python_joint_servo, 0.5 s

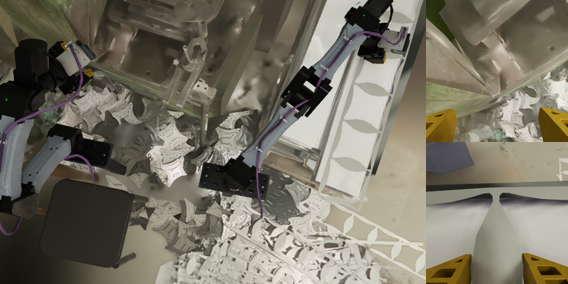R joints -28 156 153 -62 41 63, 470 -624 798, -4 -72 -70, -99 14 -9, 36. L joints -3 43 60 -63 8 40, 205 216 968, 68 -17 -72, -58 -73 -36, 63. Camera -109 -204 1969, 17 3 -98, 20 -98 0
right.servo_j([-0.493, 2.729, 2.664, -1.089, 0.707, 1.107])
right.gripper.move(0.036)
left.servo_j([-0.045, 0.746, 1.044, -1.106, 0.146, 0.698])
left.gripper.move(0.063)

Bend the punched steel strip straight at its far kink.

right.servo_j([-0.493, 2.719, 2.651, -1.074, 0.722, 1.123])
right.gripper.move(0.000)
left.gripper.move(0.064)
